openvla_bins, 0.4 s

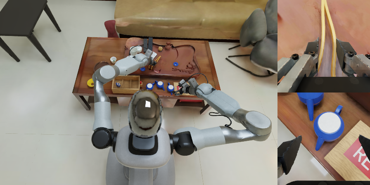R 298 -32 1267, -45 -7 89, 73 -61 32, 84. L 150 -275 1396, 45 -12 88, 74 60 -30, 24. Camera 1176, 1 -47 -88

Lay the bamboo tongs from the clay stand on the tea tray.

128 128 128 128 128 128 235 128 132 135 127 128 129 49
